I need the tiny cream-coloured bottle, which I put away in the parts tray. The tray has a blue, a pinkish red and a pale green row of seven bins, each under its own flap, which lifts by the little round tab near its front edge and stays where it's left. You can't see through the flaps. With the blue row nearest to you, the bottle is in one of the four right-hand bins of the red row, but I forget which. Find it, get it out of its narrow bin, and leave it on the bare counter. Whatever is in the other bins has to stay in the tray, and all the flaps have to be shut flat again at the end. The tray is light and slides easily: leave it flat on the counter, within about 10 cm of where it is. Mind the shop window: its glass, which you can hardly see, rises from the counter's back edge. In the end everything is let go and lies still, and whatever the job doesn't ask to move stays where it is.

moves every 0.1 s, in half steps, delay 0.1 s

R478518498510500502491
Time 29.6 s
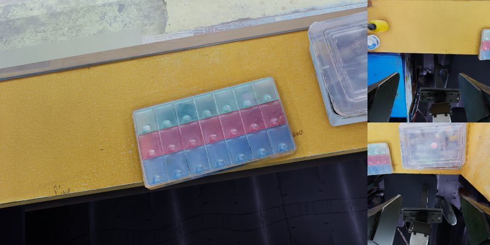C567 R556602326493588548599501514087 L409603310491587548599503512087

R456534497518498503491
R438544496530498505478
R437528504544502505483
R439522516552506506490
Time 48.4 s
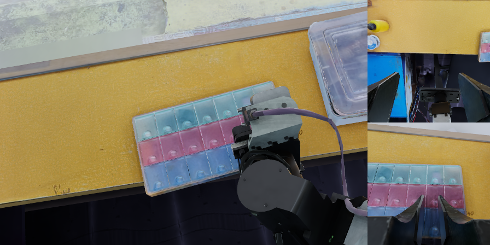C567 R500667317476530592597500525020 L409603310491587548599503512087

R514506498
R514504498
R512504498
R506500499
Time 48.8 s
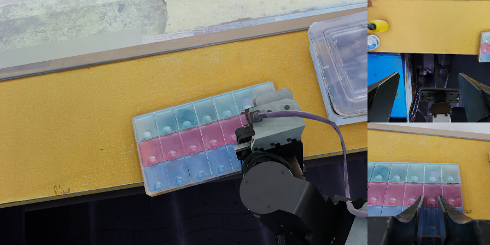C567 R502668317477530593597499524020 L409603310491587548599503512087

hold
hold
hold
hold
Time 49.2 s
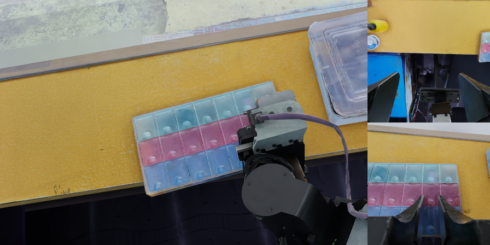C567 R502668317478528593597499523020 L409603310491587548599503512087

hold
R500516500
R500530498
R500526498500500500486
R501518496498498500486
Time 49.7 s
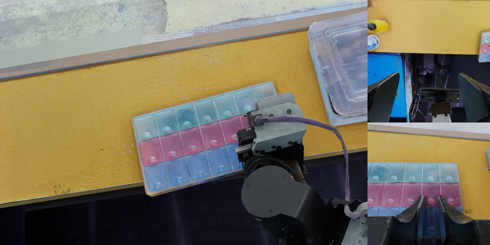C567 R502669318479526594598500522015 L409603310491587548599503512087

R501518492495496495491
R499520492493494495500
R501520492493494495500
R499520492493494495500
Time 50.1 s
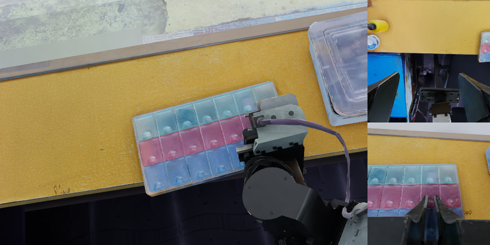C567 R502669318480525595598500521009 L409603310491587548599503512087

R500518490483494491500
R502516488474492488500
R502512488466492484500
R502516486461490481500
R501506492456494483500
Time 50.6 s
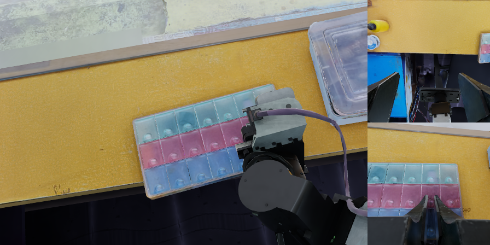C567 R502668317479535591597499523009 L409603310491587548599503512087

R501498492452494486500
R501492494449496488500
R503488492447498491500
R503494492445498489500
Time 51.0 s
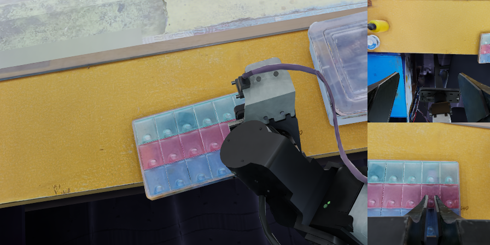C567 R502667319480555581597498525009 L409603310491587548599503512087

R506500491443500489500
R505496493445502489500
R505494495447502491500
R505490497449504492500
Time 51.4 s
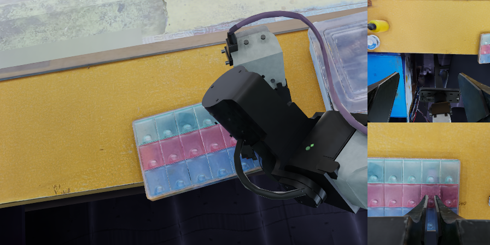C567 R501666320485574565597498525009 L409603310491587548599503512087

R504486501453504492500
R503482509461504494500
R499476516468502497500
R503476519478504496512
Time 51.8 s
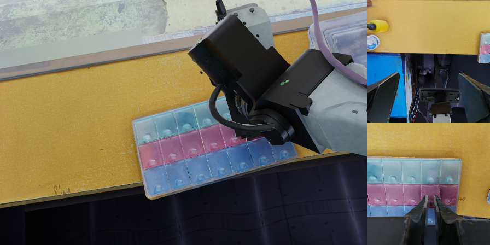C567 R501666321489586550597498525009 L409603310491587548599503512087

R503476519488504498512
R506454513508510503510
R511438508521514506500
R506434499531512509500
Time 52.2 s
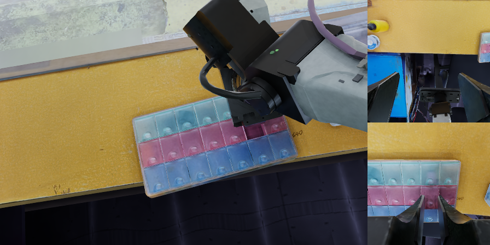C567 R501665323491588546597499522020 L409603310491587548599503512087

R505436493538512512500
R500448488540510515500
R494452497542510517500
R494452501549510522500
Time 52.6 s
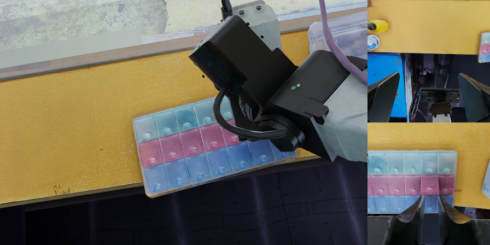C567 R502661318489583555597498523020 L409603310491587548599503512087

R492450501559512526500
R489452504564512529500
R484450514567512533500
R481456527570512532500
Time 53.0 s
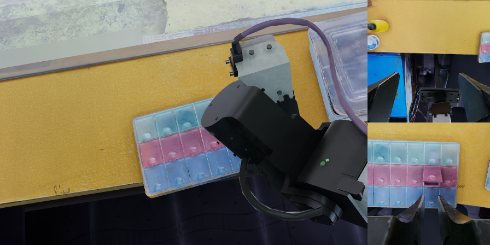C567 R503663311482567572596498526020 L409603310491587548599503512087

R480460533570510530500
R477454539569510534500
R473444540566512541500
R480450537553512533500
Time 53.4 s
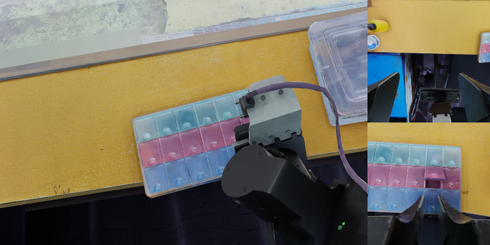C567 R503667311477546586596498527020 L409603310491587548599503512087

R485452532540510527500
R489454529529510521500
R494462521522510516500
R497472516516508511500
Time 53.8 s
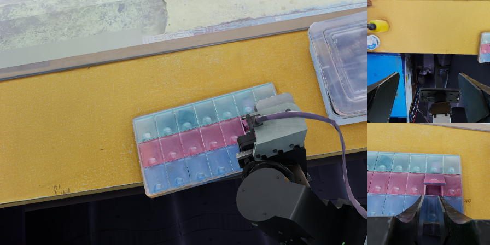C567 R502667313476535590596499526020 L409603310491587548599503512087

R502478512515508507500
R502482512513506506500
R502484512511506506500
R502484512511506506500
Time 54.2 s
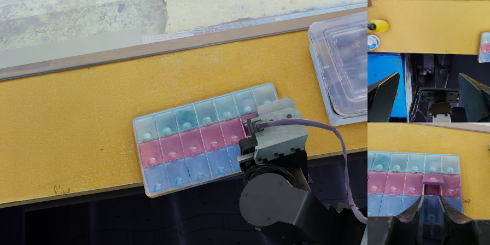C567 R503669313476533591596498526020 L409603310491587548599503512087

R502482512509508506500
R502482511509506506500
R503482509508506503500
R503482509508506503500
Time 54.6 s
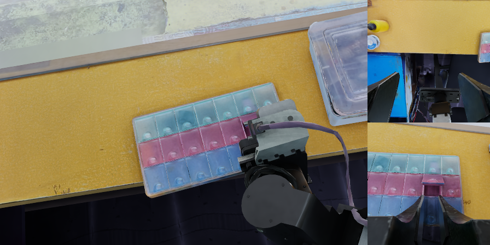C567 R503669313476532592597498526020 L409603310491587548599503512087

R503482509508506503500
R503482509508506503500
R501484508506506503500
R499486506505504505500
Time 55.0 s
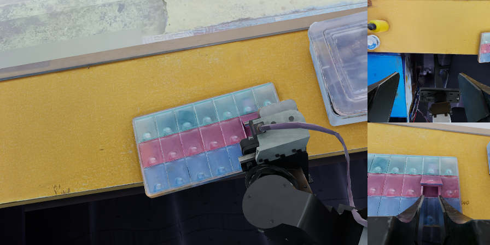C567 R503668314477530593597497524020 L409603310491587548599503512087

R497490504
R495490503
R496496501
hold
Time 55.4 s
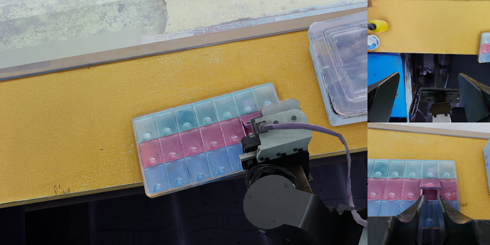C567 R503667314478528593597499523020 L409603310491587548599503512087

hold
hold
R487458492499496504500
R477416482498494510500
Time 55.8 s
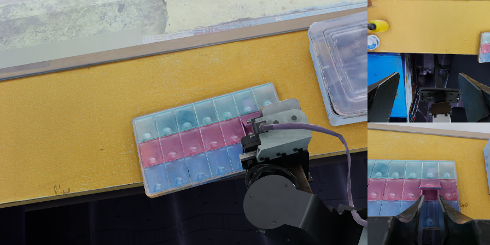C567 R503667314478528593597499523020 L409603310491587548599503512087

R468404509502494512500
R471428540503496509500
R493498556497502495500
R499528557495502491500
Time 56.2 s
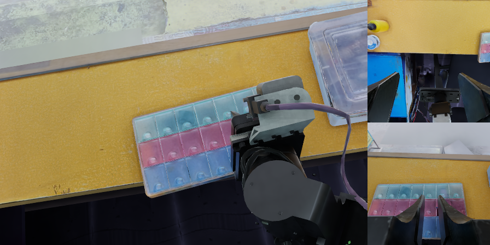C567 R499653318477522595597506523020 L409603310491587548599503512087

R498540526496498497500
R496542501499498506500
R493528491500496510500
R499536482499496508500
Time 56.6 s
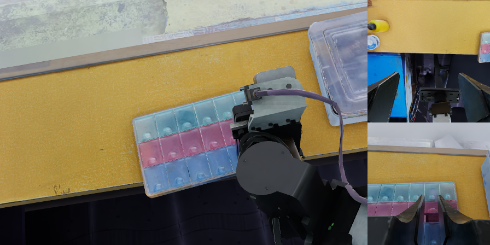C567 R501660321480526595598502520020 L409603310491587548599503512087

R495534479498496510500
R497544479497496506500
R503552482495498503500
R517556485493500493500
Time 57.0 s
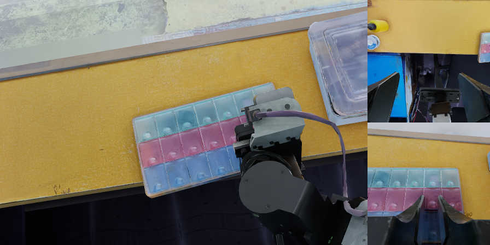C567 R501668318478527594597500523020 L409603310491587548599503512087

R529564483487502482500
R516516486488502488500
R503466492490502496500
R481444491493500503500
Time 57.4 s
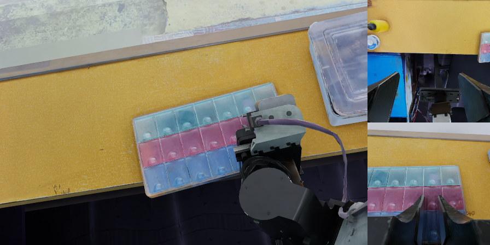C567 R502668318480527594598500521020 L409603310491587548599503512087

R455432493498500512500
R445474491497498508500
R451510490496498501500
R471522493
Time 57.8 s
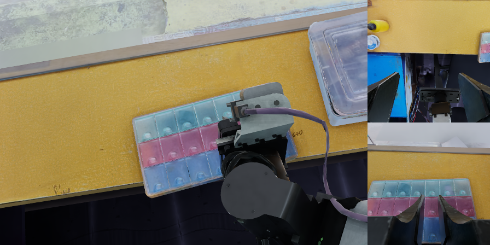C567 R493659317476523594597506524020 L409603310491587548599503512087

R490526496496502497500
R500514500498502502500
R504514501498502500500
R506518499
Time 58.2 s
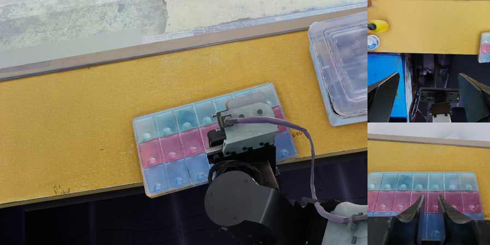C567 R492663316476526594597502524020 L409603310491587548599503512087

R511520498496502497500
R513522496497502495500
R515520496
R515524494497502493500
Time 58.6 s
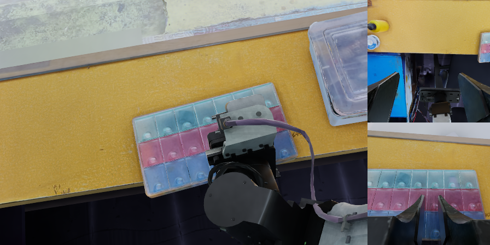C567 R493665316477527594597501524020 L409603310491587548599503512087

R515522496497500495500
R511514498
R509510497
R504508499
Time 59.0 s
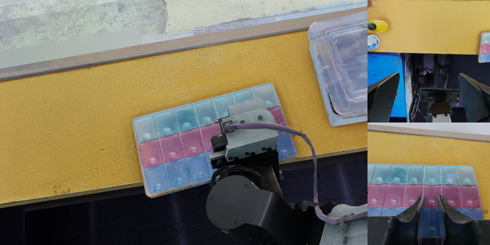C567 R494667315478528593597499524020 L409603310491587548599503512087

R504508499
R506508499
R506508499
R504508499
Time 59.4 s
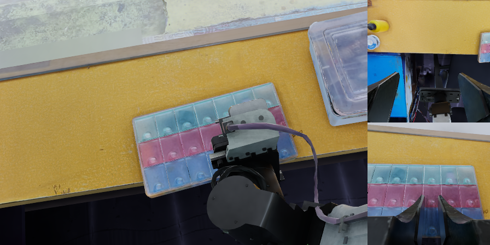C567 R494667315478528593597499524020 L409603310491587548599503512087

R500504498
hold
hold
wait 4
R500516498
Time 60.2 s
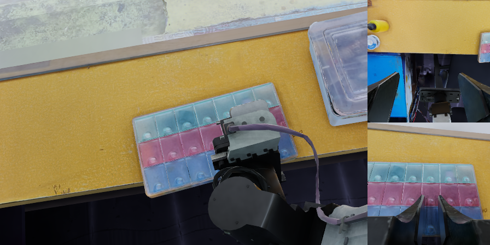C567 R495668315477528593597498524020 L409603310491587548599503512087

R500528498500502500500
R500526500500502500486
R500518500500502498486
R505518497497500493492
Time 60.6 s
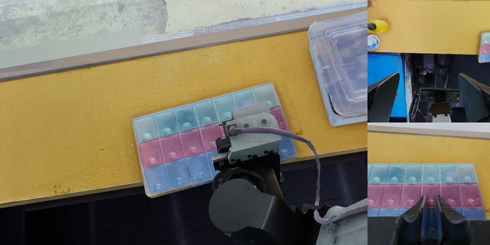C567 R495669316479526594598501521009 L409603310491587548599503512087

R503518494495498493500
R503518494495496493500
R503518494495496493500
R503516492486496490500
R504514490476494486500
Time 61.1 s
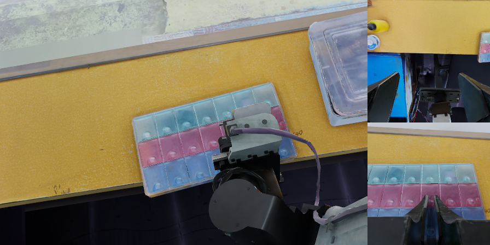C567 R495669316479526594598501521009 L409603310491587548599503512087

R504510490468492483500
R504510487463490480500
R506504489459492481500
R506496491454492482500
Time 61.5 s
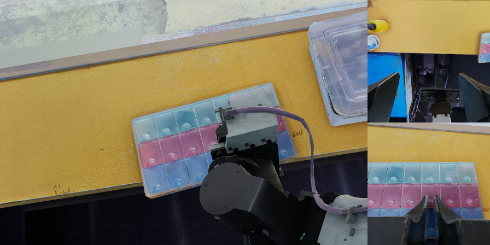C567 R494668316479537590597500523009 L409603310491587548599503512087

R508492491450494484500
R508488491450494486500
R508496489446496483500
R510502489446498481500
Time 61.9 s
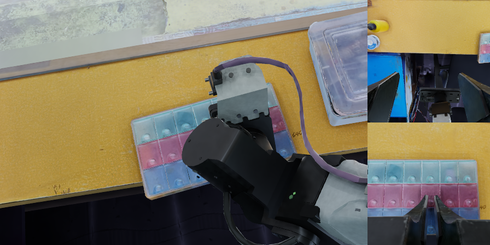C567 R494667317481558579597500524009 L409603310491587548599503512087

R512498490446498483500
R511496494448500485500
R511492496450500486500
R510488500454500486500
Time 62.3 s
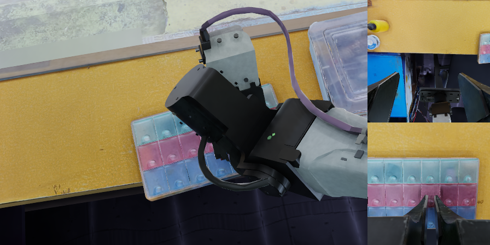C567 R494666318485578560597500524009 L409603310491587548599503512087

R507484507461500490500
R504480515469498491500
R505480517481500493512
R507478517489500494512
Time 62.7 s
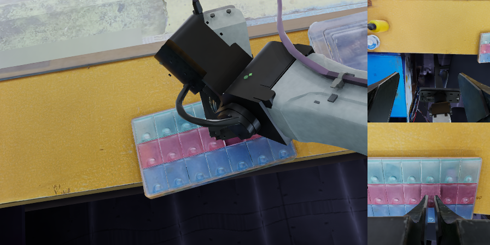C567 R493666320490588546598500522011 L409603310491587548599503512087

R510456514508506499510
R515438509524510502500
R510436500534510506500
R508436491539508508500
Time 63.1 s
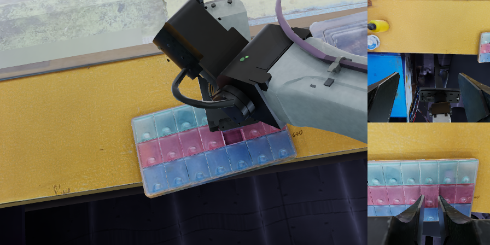C567 R494663321490588547598501520020 L409603310491587548599503512087

R500446490541506511500
R495452495542506513500
R496456497552508517500
R496454497560508520500
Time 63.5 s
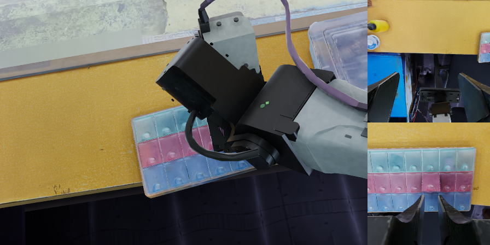C567 R494661314487580559598501522020 L409603310491587548599503512087

R494456501567510525500
R486452512570510530500
R484460524570510528500
R483466532569508524500
